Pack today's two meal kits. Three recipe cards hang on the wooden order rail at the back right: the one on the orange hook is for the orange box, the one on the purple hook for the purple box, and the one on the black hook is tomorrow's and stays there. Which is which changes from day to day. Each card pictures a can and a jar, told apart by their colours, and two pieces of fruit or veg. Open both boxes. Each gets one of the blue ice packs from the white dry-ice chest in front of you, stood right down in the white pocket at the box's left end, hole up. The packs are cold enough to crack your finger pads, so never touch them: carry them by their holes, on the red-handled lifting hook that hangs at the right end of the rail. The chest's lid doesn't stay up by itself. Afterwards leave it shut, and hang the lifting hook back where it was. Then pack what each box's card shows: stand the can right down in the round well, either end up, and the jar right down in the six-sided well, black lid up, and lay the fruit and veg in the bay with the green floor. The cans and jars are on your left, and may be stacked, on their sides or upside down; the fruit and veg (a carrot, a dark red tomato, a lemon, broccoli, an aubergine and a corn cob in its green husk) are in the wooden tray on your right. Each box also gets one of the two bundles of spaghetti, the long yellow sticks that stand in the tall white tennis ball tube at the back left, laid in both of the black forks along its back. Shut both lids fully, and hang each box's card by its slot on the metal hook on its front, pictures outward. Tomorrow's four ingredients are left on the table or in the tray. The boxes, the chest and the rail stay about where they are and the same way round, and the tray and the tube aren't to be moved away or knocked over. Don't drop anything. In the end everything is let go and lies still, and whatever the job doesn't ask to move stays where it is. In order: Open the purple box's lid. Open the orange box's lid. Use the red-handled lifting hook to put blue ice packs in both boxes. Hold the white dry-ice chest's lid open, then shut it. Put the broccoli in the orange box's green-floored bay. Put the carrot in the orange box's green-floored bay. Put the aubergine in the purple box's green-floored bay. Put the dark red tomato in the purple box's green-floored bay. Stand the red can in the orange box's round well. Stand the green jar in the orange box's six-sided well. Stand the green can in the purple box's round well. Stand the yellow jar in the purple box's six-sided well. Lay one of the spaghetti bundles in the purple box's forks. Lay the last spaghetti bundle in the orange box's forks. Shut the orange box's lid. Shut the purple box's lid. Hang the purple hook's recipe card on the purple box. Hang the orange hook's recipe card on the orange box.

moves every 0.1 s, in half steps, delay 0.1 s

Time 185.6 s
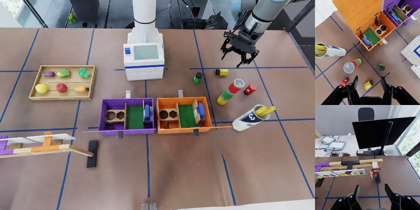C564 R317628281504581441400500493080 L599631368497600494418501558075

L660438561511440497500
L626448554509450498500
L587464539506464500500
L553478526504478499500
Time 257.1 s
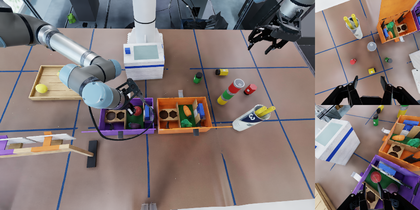C564 R478666327518591537561519423040 L624621377500600500404500529075

R504498501
hold
hold
hold
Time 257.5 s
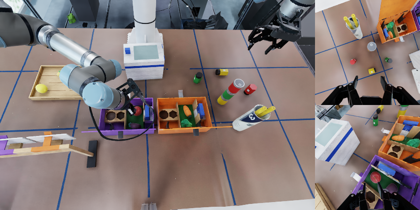C564 R478665327518591537561519423040 L624621377500600500404500529075

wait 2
R494500500499502502500
R478500498499508504500
R453500496498516508500
R421502496499528512500
R386500493497540518500
R353496492496552522500
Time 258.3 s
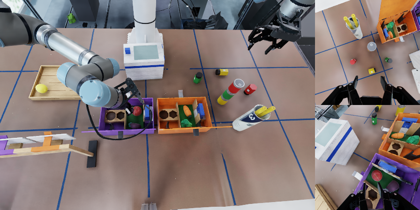C564 R474665328518592535556520419040 L624621377500600500404500529075

R325490495495562526500
R303482502494572530500
R284472511494580531500
R268462524493588533500
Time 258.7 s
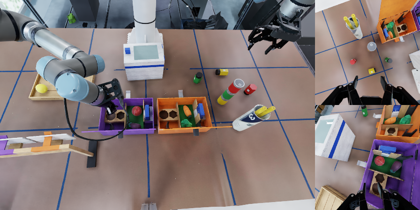C564 R455664327516594529533523408040 L624621377500600500404500529075

R259452536493594533500
R255440549492598531500
R256428562492602531500
R263418574490602528500
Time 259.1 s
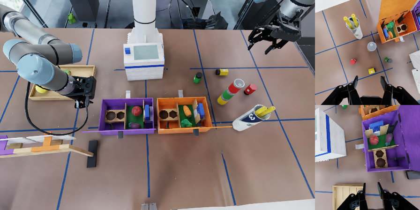C564 R427659331512597521493522403040 L624621377500600500404500529075

R273408583488604528500
R287402593489602526500
R305398597488600524500
R323396600487596519500
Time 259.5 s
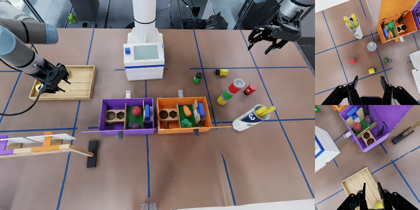C564 R400649340508599513451515414040 L624621377500600500404500529075

R343398601487590517500
R363402596488582515500
R383408589488572513500
R405420578491562510500
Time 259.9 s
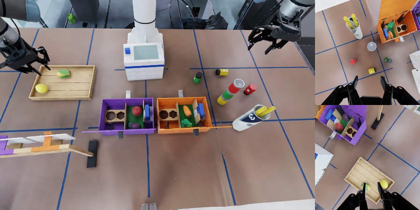C564 R380636352504600505422506438040 L624621377500600500404500529075

R427434564492550508500
R448452546495536505500
R467470531495524503500
R479482517498514501500
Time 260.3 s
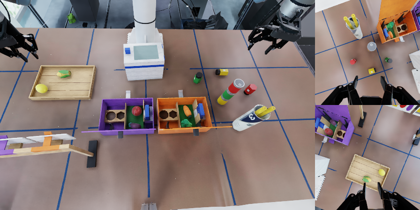C564 R371628360501600501410501456040 L624621377500600500404500529075

R487492509498508501500
R493496504
R496498501
hold
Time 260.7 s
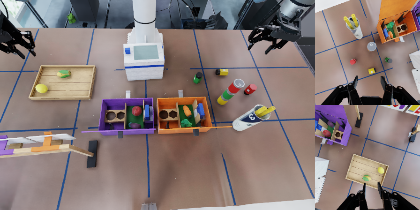C564 R370626362500600500408500460040 L624621377500600500404500529075

hold
L494512484500502500500
L482542443501510498500
L460580392501520498500
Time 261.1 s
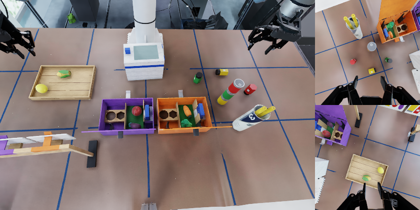C564 R369626362500600500408500461040 L624622377500600500404500529075

L437610349500528500500
L420622332500532500500
L421608353500528500500
L439578395500520500500
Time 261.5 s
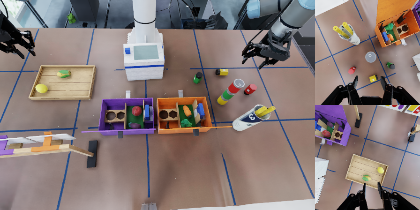C564 R369626362500600500408500461040 L618633361500600500408500538075

L459548435500514500500
L478526467500508500500
L488514484
L494508492
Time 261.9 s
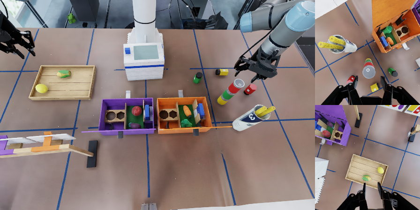C564 R369626362500600500408500461040 L612640352500600500410500544075

L497504497
hold
hold
hold
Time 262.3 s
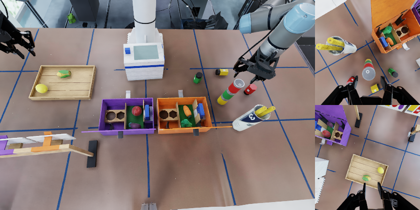C564 R369626362500600500408500461040 L612641351500600500411500545075

hold
L502510501
L502522501
L502534501
L504544501
L502548501
L501550502
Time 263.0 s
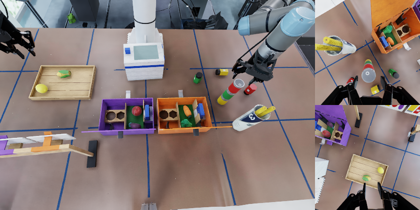C564 R369626362500600500408500461040 L612644351500600499411500545075

L501550502
L503542503
L503536503
L504528501
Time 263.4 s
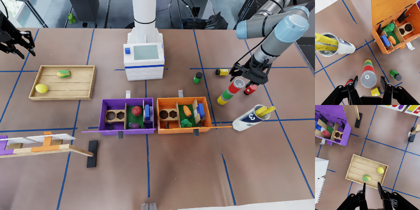C564 R369626362500600500408500461040 L611650351500600499411500545075

L504520501502498501460
L504512501502498501460
L502506501502498501460
hold
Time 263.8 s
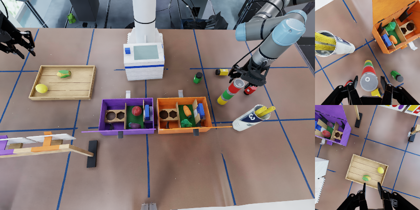C564 R369626362500600500408500461040 L612652351500600500411500545072

L501500502500500500460
L500498500500500500460
L502498501500500500460
L502498501500500500460
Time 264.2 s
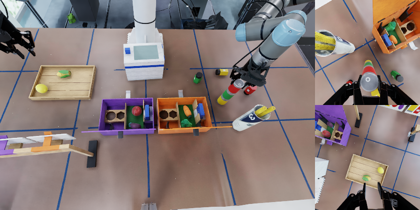C564 R369626362500600500408500461040 L612653351500600500411500545053

L502480501
L502462501
L494440498
L485426494
L477428492
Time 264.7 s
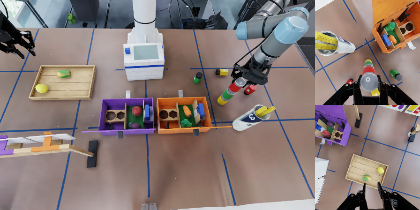C564 R369626362500600500408500461040 L612649351500600500411500545053

L472434490
L477452492
L483468493
L491480496
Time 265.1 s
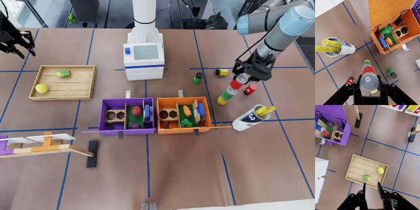C564 R369626362500600500408500461040 L609642350500600500411500545053

L495490497
L499494498
hold
hold
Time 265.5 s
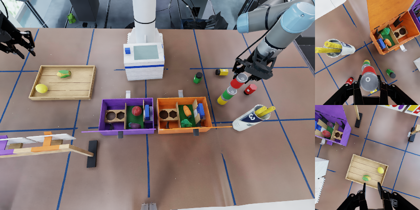C564 R369626362500600500408500461040 L608640350500600500411500545053

hold
hold
hold
L502504501
L501504502
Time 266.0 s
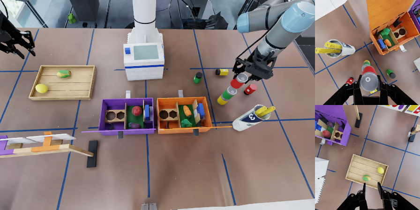C564 R369626362500600500408500461040 L608639350500600500411500545053

hold
hold
L486508490501506498490
L446526463497526497490
L384548424493552494490
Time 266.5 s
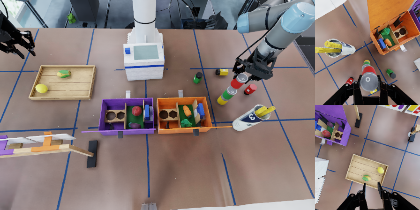C564 R369626362500600500408500461040 L608640350500600500411500545053

L306570389490582491490
L325560404490574491490
L261570393488592491490
L313550426489570493490
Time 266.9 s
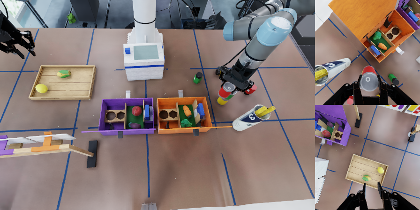C564 R369626362500600500408500461040 L591647339503600497426504567053

L250556421487586493490
L304540444491564494490
L245542447487580493490
L301528464491560496490
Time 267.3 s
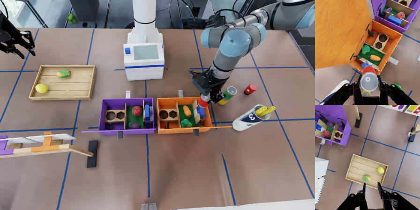C564 R369626362500600500408500461040 L566654330504600491451510587053

L260526470489570495490
L255520481488570497490
L279514489488562497490
L334506495492546498490
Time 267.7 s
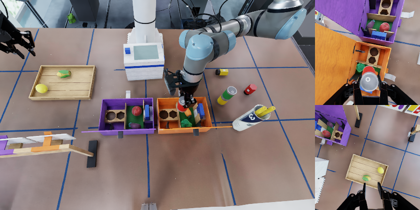C564 R369626362500600500408500461040 L539658325503599486477515596053

L395500499494528498490
L440498501496516499490
L469496500498508499490
L484496500
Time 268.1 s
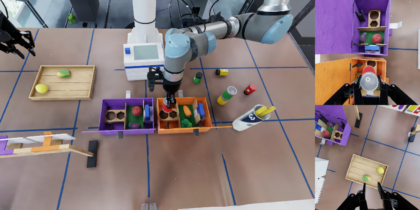C564 R369626362500600500408500461040 L524659325502598483492517598053

L490496499
L494496500
L496498499
hold
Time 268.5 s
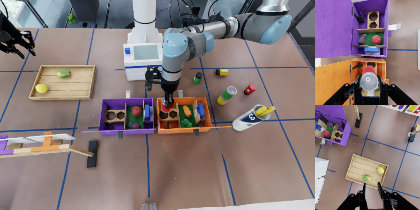C564 R369626362500600500408500461040 L522659325501598482493518598053

hold
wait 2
L499538498
L495608497
L492644498
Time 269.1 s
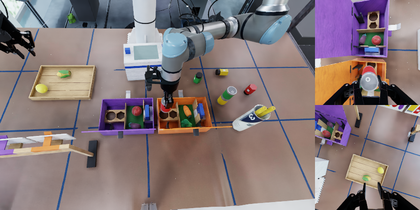C564 R369626362500600500408500461040 L522660325501598482493518598053

L496630501
L499596502
L501556502
L503530503
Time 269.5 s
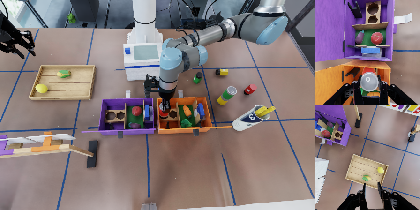C564 R369626362500600500408500461040 L520674324501598482493518598053

L503516503
L504508501
L504504501
hold
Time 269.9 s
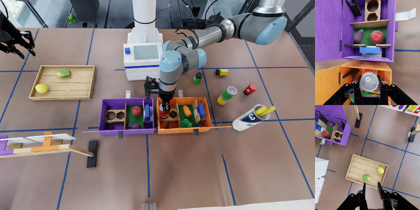C564 R369626362500600500408500461040 L521677325501598482493518598053

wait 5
L498506499
L498512499
L498514499
L499516504
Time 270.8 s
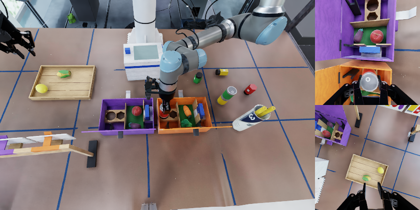C564 R369626362500600500408500461040 L521677325501598482493518598053

L498514508
L498514506502500499490
L501516504
L501516498511500499490
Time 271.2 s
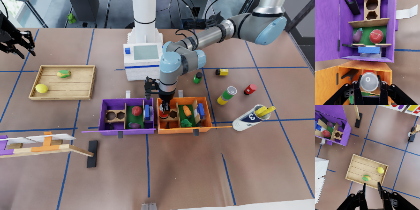C564 R369626362500600500408500461040 L521679325501598482493518598053

L499516496515500500490
L498512493518500501490
L501510490518498503490
L501508490518498503490
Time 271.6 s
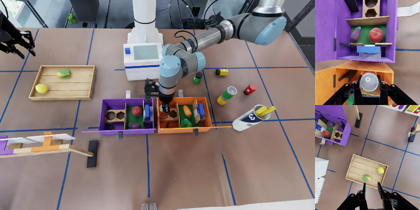C564 R369626362500600500408500461040 L521681325502599487493513599053

L501508490516500502490
L500506492514500502490
L500506492514500502490
L500504492512500501490
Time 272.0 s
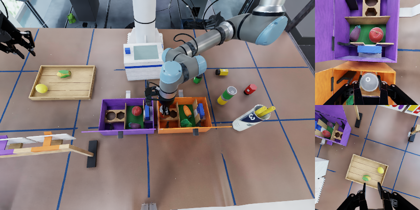C564 R369626362500600500408500461040 L521682325501600494493506600053

L500504492510500501490
L500504494508500500490
L500504494
L500504494
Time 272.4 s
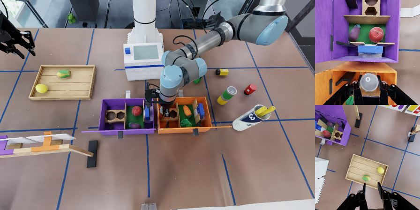C564 R369626362500600500408500461040 L521683324501600499493501600053

L499506496
L499506496
L499506496
L499506496
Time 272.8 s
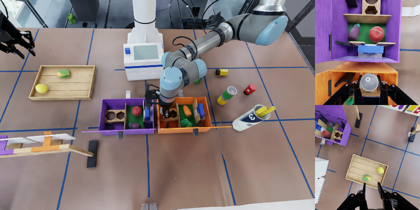C564 R369626362500600500408500461040 L521684324501600500493500600053

L499506496
L499504498
L499502498
hold
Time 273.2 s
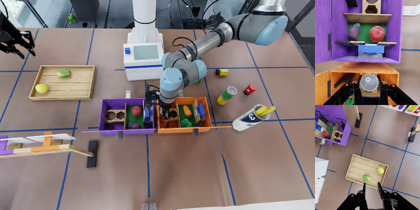C564 R369626362500600500408500461040 L521684324501600500493500600053

hold
L499500498498500499514
L499500498498500499507
L499498498498500499507
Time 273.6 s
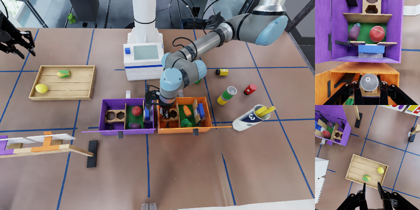C564 R369626362500600500408500461040 L521684324501600500493500600053

L498498499500500500507
L498460499500500500507
L498422501
L504402507
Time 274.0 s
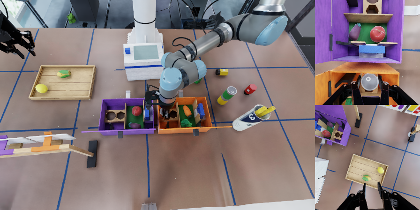C564 R369626362500600500408500461040 L521684323501600499493501600060

L512394509
L526392528499500502508
L541394542500500500508
L552392553500500500508
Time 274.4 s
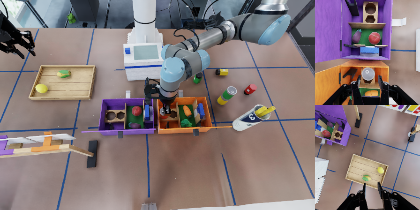C564 R369626362500600500408500461040 L521671325501600499493501600060

L558390561500500500508
L564390564500500500505
L565388567
L550416553
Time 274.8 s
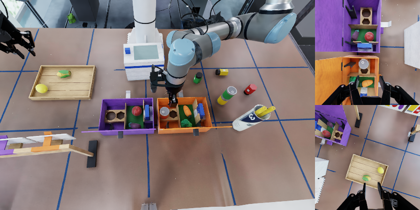C564 R369626362500600500408500461040 L527658332501600499494501600068

L536442536
L523468521
L516484510
L511492505
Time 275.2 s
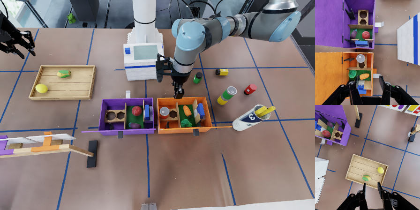C564 R369626362500600500408500461040 L532650337501600499494501600068

L508496502
hold
hold
L499504498
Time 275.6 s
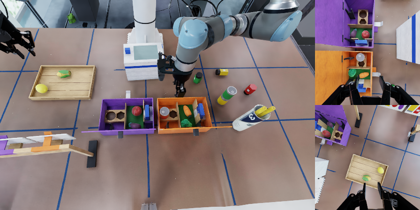C564 R369626362500600500408500461040 L533649337501600499493501600068

L499504498
L497504497
L496502499
L496502499
hold
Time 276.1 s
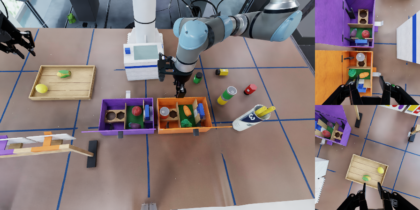C564 R369626362500600500408500461040 L533649337501600499493501600068

hold
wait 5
L508508508502502501500
L527532530502510501500
L558566561502522501500
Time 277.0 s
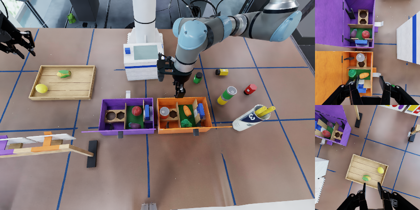C564 R369626362500600500408500461040 L533649337501600499494501600068

L593602601502536499500
L627624639501550498500
L655632673501560498500
L626600643500550500500
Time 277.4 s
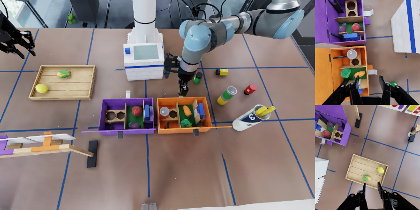C564 R369626362500600500408500461040 L542660348501600500507500600068

L639588657500554500500
L642572666500556500500
L650558676502560501500
L647540673501560502500
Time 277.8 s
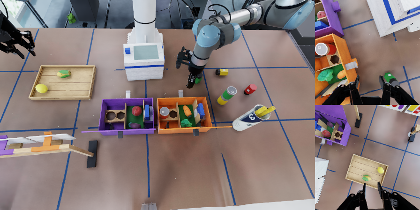C564 R369626362500600500408500461040 L558672367501600500530500596068

L629522652501554502500
L597508617499542502500
L564500577500528500500
L538498545500516500500
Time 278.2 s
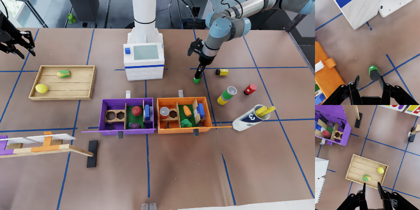C564 R369626362500600500408500461040 L574676385500600500550500586068

L521498522500508500500
L512500509
L507500504
L506500502
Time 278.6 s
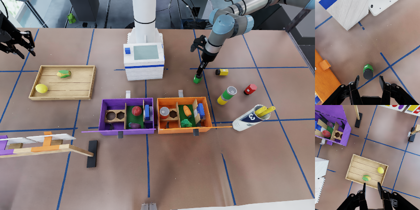C564 R369626362500600500408500461040 L577676389500600500555500584068

hold
hold
hold
hold
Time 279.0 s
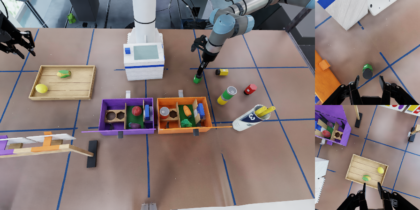C564 R369626362500600500408500461040 L578676390500600500555500584068

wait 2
L497510495
L498522491500498500500
L497530489
L496540491
L498544493
L497548497
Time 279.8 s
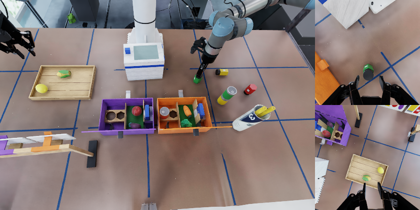C564 R369626362500600500408500461040 L578679389500600500554500584068

L498550499
L498544499
L498536501
L498530501
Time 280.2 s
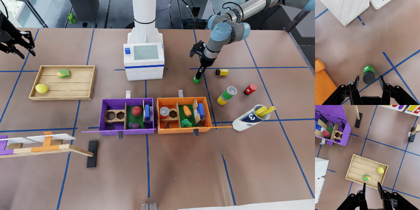C564 R369626362500600500408500461040 L578684388500600500554500584068

L498520501500498500460
L498514501500498500460
L498508501500500500460
L498504501
